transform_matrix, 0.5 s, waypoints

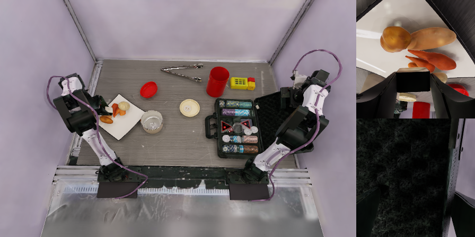R 320 -536 141, 40 -13 -91, -4 -99 12, 87. L 321 416 72, -5 -20 -98, 96 25 -10, 40. Camera -198 39 981, 47 -1 -88, 1 -100 1
right matrix: 0.917 -0.039 0.398 0.320 0.014 -0.992 -0.128 -0.536 0.399 0.123 -0.909 0.141; gripper: 0.087
left matrix: -0.265 0.963 -0.050 0.321 0.947 0.250 -0.201 0.416 -0.181 -0.101 -0.978 0.072; gripper: 0.040

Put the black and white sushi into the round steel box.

right matrix: 0.897 -0.035 0.441 0.322 -0.032 -0.999 -0.014 -0.502 0.442 -0.002 -0.897 0.179
left matrix: 0.478 0.875 0.077 0.301 0.878 -0.473 -0.076 0.332 -0.030 0.104 -0.994 0.129; gripper: 0.010
